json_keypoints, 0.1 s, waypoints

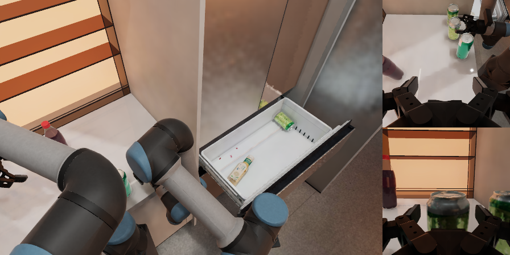R 318 179 371, 86 49 9, 50 -87 0, 85. L 168 527 609, 33 -53 -79, -85 -53 0, 85. Camera -296 42 1312, 63 -7 -78, -11 -99 0
{"right": {"points": [214.1, 119.7, 360.4, 291.9, 224.6, 370.6, 343.9, 133.6, 370.8]}, "left": {"points": [128.6, 589.8, 703.4, 123.2, 498.9, 609.2, 212.2, 554.3, 609.0]}}

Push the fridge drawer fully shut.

{"right": {"points": [183.5, 101.1, 393.3, 261.2, 206.0, 403.7, 313.3, 114.9, 404.0]}, "left": {"points": [129.1, 589.2, 703.9, 123.0, 499.1, 609.1, 212.3, 554.1, 609.1]}}
